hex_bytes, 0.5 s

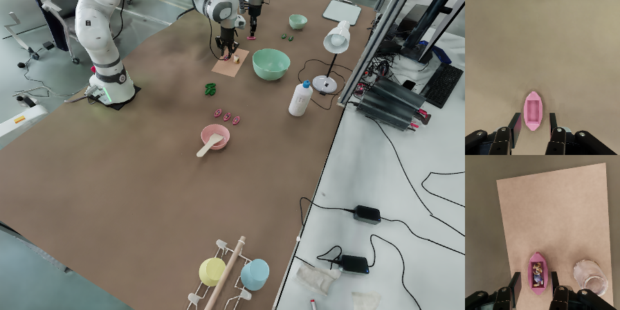R 19 857 1286, 0 100 0, 90 1 -43, 40. L 176 844 1516, 2 100 0, -3 0 100, 37. Camera 883, 5 82 57, 100 -6 0

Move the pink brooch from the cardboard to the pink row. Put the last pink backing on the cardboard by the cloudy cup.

7FE80A83E80D8067E18B580480586D80080080094C
